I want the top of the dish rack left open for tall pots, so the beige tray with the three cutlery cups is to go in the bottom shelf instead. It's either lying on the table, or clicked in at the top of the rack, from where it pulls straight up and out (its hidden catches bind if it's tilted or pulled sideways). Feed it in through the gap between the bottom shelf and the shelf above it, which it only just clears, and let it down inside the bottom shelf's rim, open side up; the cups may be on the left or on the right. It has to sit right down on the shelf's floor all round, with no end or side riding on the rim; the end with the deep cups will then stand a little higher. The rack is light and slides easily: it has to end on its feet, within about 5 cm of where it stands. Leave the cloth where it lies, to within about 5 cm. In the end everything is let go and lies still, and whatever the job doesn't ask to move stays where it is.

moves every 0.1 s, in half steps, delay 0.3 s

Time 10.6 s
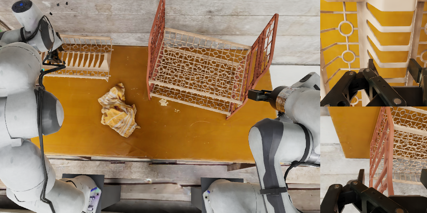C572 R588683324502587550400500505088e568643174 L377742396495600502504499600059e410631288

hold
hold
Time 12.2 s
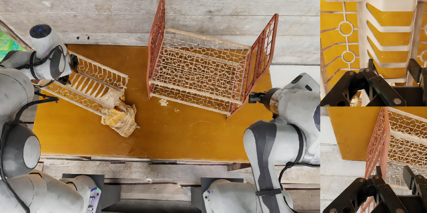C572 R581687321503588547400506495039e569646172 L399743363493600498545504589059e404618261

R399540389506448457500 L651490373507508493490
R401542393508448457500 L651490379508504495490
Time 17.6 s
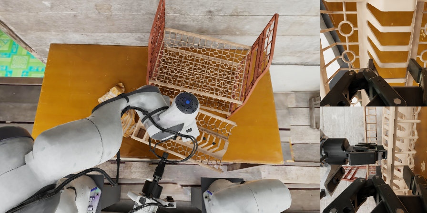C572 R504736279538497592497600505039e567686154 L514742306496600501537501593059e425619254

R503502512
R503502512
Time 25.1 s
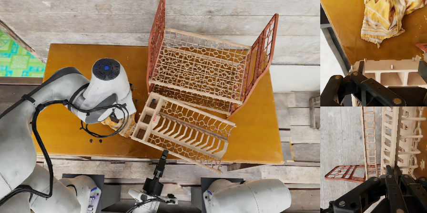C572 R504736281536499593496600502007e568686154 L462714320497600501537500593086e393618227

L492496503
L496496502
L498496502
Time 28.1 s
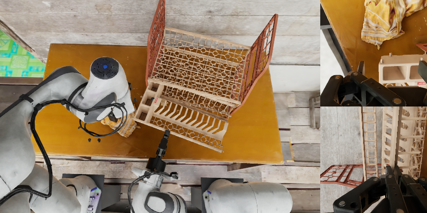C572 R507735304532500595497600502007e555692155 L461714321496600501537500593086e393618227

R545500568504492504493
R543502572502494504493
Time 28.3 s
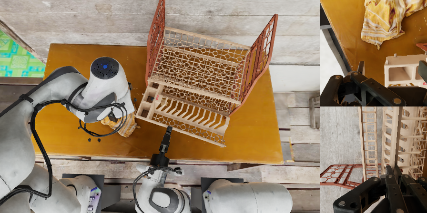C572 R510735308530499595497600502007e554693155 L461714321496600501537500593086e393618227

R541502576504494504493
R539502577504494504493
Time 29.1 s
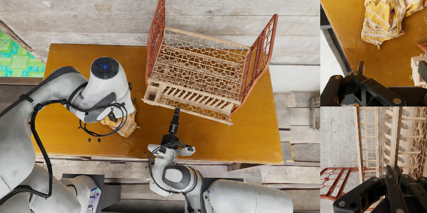C572 R518735329525499597499600502007e535704162 L461714321496600501537500593086e393618227

R521510576505498508493
R519514575505498508493
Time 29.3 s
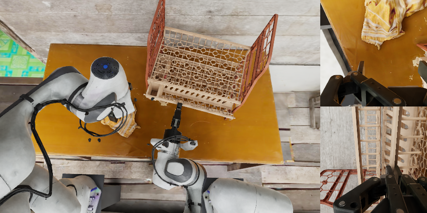C572 R521735335525498597499600502007e528708166 L461714321496600501537500593086e393618227

R515530555505500510493
R515542535503500512493
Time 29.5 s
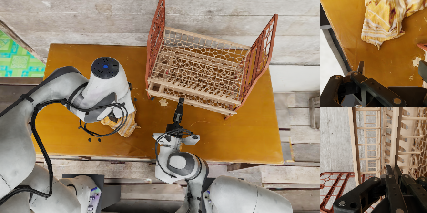C572 R523735341525499597499600502007e522712171 L461714321496600501537500593086e393618227

R512548517505500514493
R511544509507500513493
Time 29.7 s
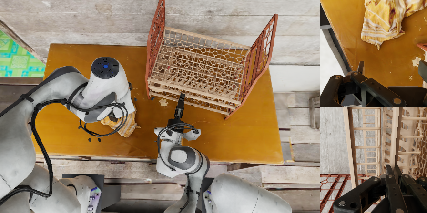C572 R524736345525499597499600501007e518716175 L461714321496600501537500593086e393618227

R511536507509500511493
R515528511511500509493
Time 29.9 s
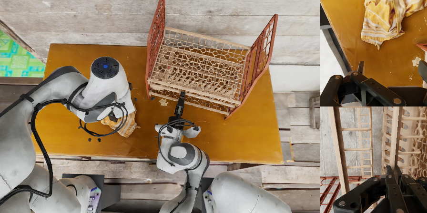C572 R524741347526500597497600500007e516718177 L461714321496600501537500593086e393618227

R517520514511500507493
R518518516511500507493
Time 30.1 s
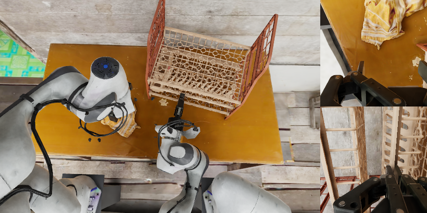C572 R524746346525502597496600499007e516718178 L461714321496600501537500593086e393618227

R516518517508500503493
R513522515506502503493
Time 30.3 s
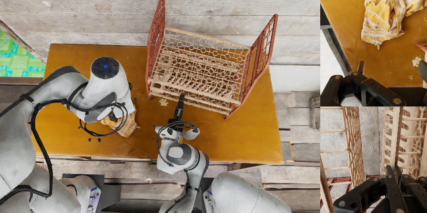C572 R524748346525501597494600500007e516719178 L461714321496600501537500593086e393618227

R511520515506502503493
R511516513507502505493
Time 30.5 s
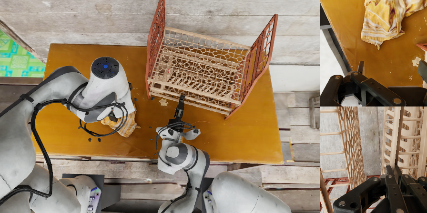C572 R525749346524500597494600501007e515719178 L461714321496600501537500593086e393618227

R511510511505500506493
R513504507505500506493
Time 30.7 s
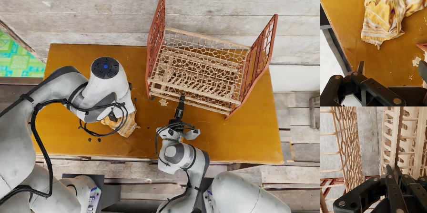C572 R525751347525500597495600501007e515719179 L461714321496600501537500593086e393618227

R513502507505500506493
R513502507505500506493
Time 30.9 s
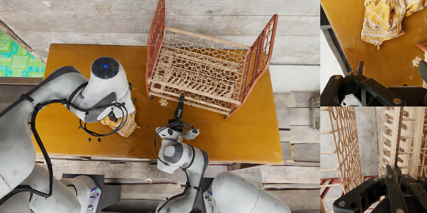C572 R524752347525500597495600502007e514719179 L461714321496600501537500593086e393618227

R513502507505500506493
R513502507505500506493
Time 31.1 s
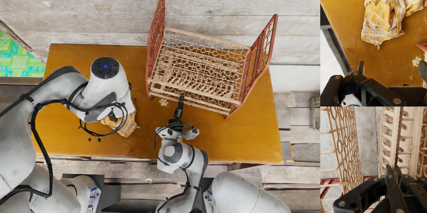C572 R524752347525500597495600502007e514719180 L461714321496600501537500593086e393618227

R513502507505500506493
R513500507505500506493
R513500507
R511500507
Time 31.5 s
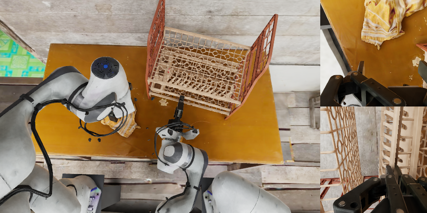C572 R524752347525500597495600502007e514719180 L461714321496600501537500593086e393618227

R511500507
R511500507
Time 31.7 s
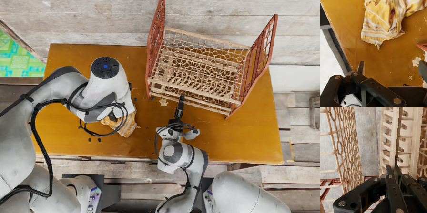C572 R525752347525500597494600502007e514719180 L461714321496600501537500593086e393618227

R511500507
R511500507
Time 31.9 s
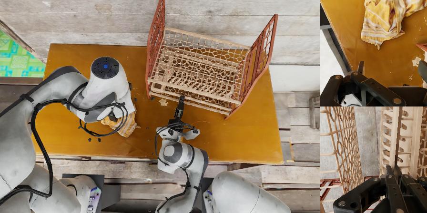C572 R525752347525499597493600502007e514719180 L461714321496600501537500593086e393618227

R511500507
R509500507
R509500507
R509500505
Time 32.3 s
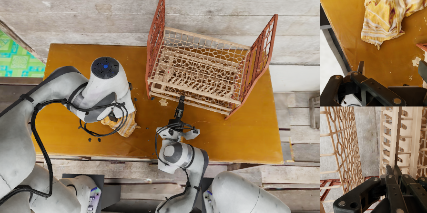C572 R525752347525499597493600502007e514720180 L461714321496600501537500593086e393618227

R509500505
R509500505
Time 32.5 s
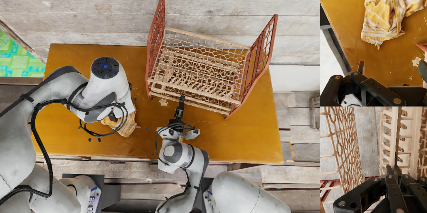C572 R525752347525499597492600503007e514720180 L461714321496600501537500593086e393618227

R507500505
R507500505
R507500505
R507500505
R507500505
R507500505
R507500505490500501514
R507502505480500504511
R507502505480500504511
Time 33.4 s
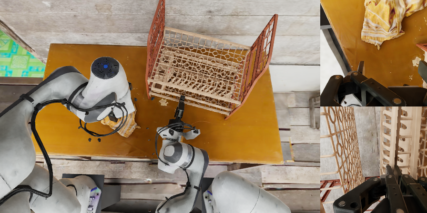C572 R525752347525499597492600503007e514720180 L461714321496600501537500593086e393618227

R506496503486502503500
R499498488490500501500
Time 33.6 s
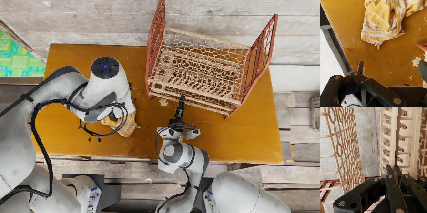C572 R525753348524501597492600501015e513720181 L461714321496600501537500593086e393618227

R489496471492500499500
R482494454494498499500
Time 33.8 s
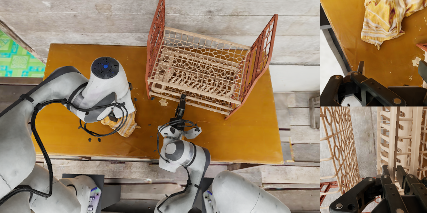C572 R527753349525505597490599498018e512720182 L461714321496600501537500593086e393618227

R476492438494498499500
R470484414492498501500
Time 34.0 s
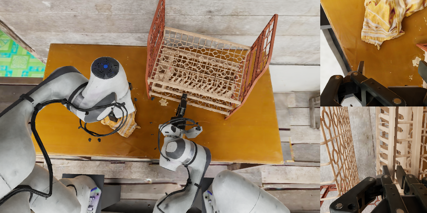C572 R527753349526505597490599498018e511720183 L461714321496600501537500593086e393618227

R466482393490498501500
R474492396486500503500
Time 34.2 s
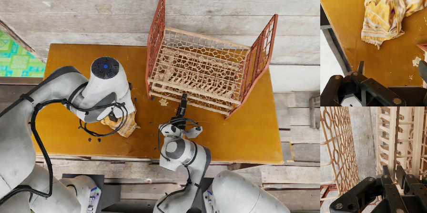C572 R527752349526503597491600499018e512719182 L461714321496600501537500593086e393618227

R482496393482504504500e548326431
R490500398480506502500e543320444
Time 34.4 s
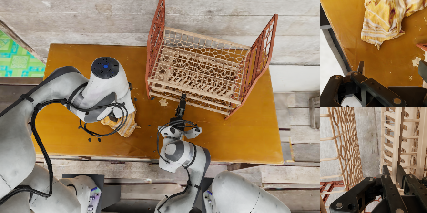C572 R524749346524500597491600502018e515718178 L461714321496600501537500593086e393618227

R493502404478506504500
R498510416478508506500
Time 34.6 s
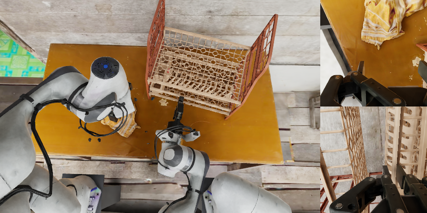C572 R522747343522499597492600503018e518715175 L461714321496600501537500593086e393618227

R503514423478506506500
R505516429478506504500
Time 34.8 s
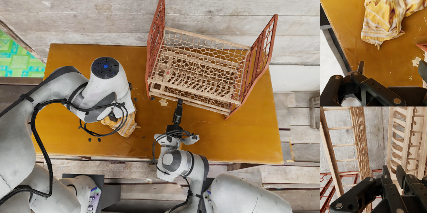C572 R520744338522498597493600504018e521708171 L461714321496600501537500593086e393618227

R504516435478506502500e535370483
R504514437480506502500
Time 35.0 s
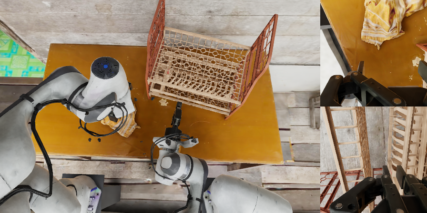C572 R520743335523499597491600503018e523703169 L461714321496600501537500593086e393618227

R504516439480506502500
R504518441478506502500
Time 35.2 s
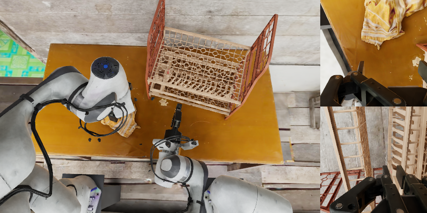C572 R520743333523499597491600503018e524700168 L461714321496600501537500593086e393618227

R506518441478504500500
R509520445478504498500
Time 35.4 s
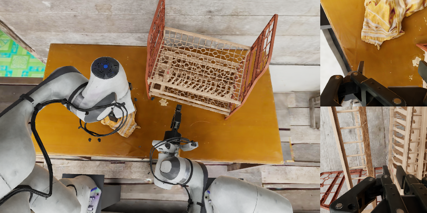C572 R519742332523498597490599504018e525697167 L461714321496600501537500593086e393618227

R511522449478504498500e526388500
R512524455478506498500e520394502
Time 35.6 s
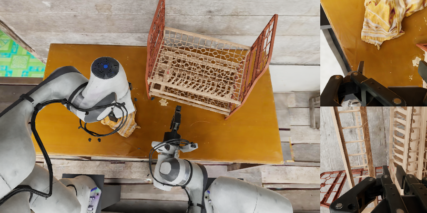C572 R519742331523499597489599504018e526696166 L461714321496600501537500593086e393618227

R512526457478506500500
R512530459478506502500
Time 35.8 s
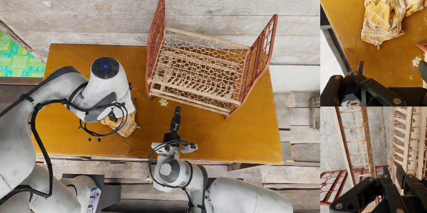C572 R518741329522499597490599504018e527694166 L461714321496600501537500593086e393618227

R512530461480506500500
R512528461480506500500
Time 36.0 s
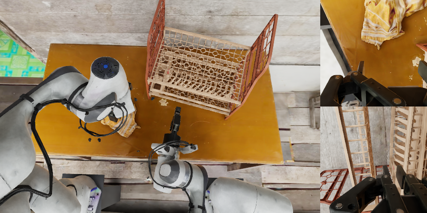C572 R518741329523499597490599503018e528693165 L461714321496600501537500593086e393618227

R512528461480506500500
R510528461480506500500
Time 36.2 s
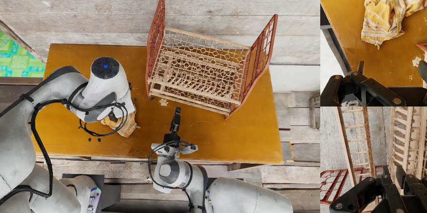C572 R518741329523499597490599503018e528692165 L461714321496600501537500593086e393618227

R510530461480504500500
R510530461480504500500
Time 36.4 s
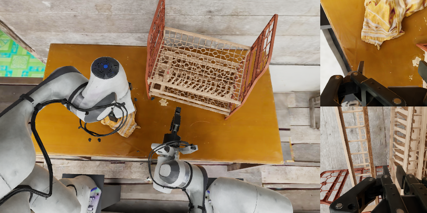C572 R518741329523499597490599503018e528692165 L461714321496600501537500593086e393618227

R510530461478504500500
R510530461478504500500
R510530461478504502500
R500500500500500500500
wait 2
R495510494
R493520487492500501500
